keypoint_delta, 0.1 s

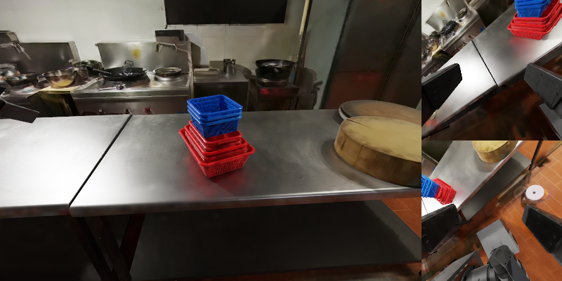R 481 73 106, 1 85 53, 78 33 -54, 86. L -383 129 366, 5 63 78, 82 41 -39, 86. Base. Camera 531, -1 51 86, 100 1 0

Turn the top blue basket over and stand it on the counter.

R500500500500500500500500500 L500500500500500500500500500 B510500500
